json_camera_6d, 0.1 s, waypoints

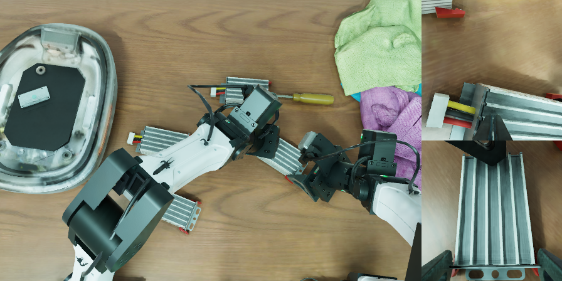R 196 54 910, -59 -16 80, 58 -76 28, 64. L 119 -1 913, 44 3 90, 88 17 -44, 2. Camera 906, 1 -33 -94
{"right": {"position": [0.196, 0.054, 0.910], "rotation": [-0.561, -0.629, -0.538, 0.585, -0.761, 0.280], "gripper": 0.064}, "left": {"position": [0.119, -0.001, 0.913], "rotation": [0.169, -0.984, -0.048, 0.884, 0.173, -0.435], "gripper": 0.002}}

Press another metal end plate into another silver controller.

{"right": {"position": [0.190, 0.057, 0.909], "rotation": [-0.545, -0.645, -0.536, 0.589, -0.749, 0.304], "gripper": 0.060}, "left": {"position": [0.122, 0.011, 0.916], "rotation": [0.190, -0.982, -0.011, 0.877, 0.174, -0.447], "gripper": 0.002}}
